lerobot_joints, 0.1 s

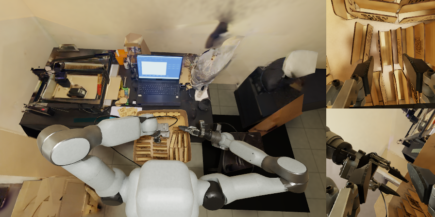R joints -107 -16 32 116 125 -3 -63, 331 -99 250, 18 98 10, 47 0 -88, 51. L joints 85 74 -67 -128 -106 29 27, 277 23 178, 0 -17 -99, -100 1 0, 39. Camera 71 13 1158, 39 0 -92, 3 -100 2
{"right_j1.pos": -106.7, "right_j2.pos": -15.8, "right_j3.pos": 31.8, "right_j4.pos": 116.0, "right_j5.pos": 124.6, "right_j6.pos": -3.2, "right_j7.pos": -63.3, "right_grip.pos": 50, "left_j1.pos": 85.5, "left_j2.pos": 73.8, "left_j3.pos": -67.5, "left_j4.pos": -127.6, "left_j5.pos": -105.9, "left_j6.pos": 28.5, "left_j7.pos": 27.1, "left_grip.pos": 39}

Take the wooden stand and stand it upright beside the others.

{"done": true}
